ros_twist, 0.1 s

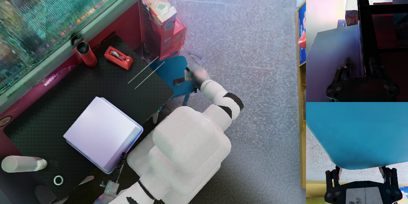R 223 -452 -336, -12 -17 -98, 77 -63 2, 70. L 178 193 5, 45 -89 0, 0 0 -100, 37. Camera 48 114 1316, 17 -16 -97, -69 -72 0

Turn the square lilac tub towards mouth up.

right_twist: {linear: {x: 0.000, y: 0.000, z: 0.000}, angular: {x: 0.00, y: 0.00, z: 0.00}}
right_gripper: {position: 0.070}
left_twist: {linear: {x: 0.006, y: 0.002, z: 0.003}, angular: {x: 0.00, y: 0.00, z: 0.00}}
left_gripper: {position: 0.033}
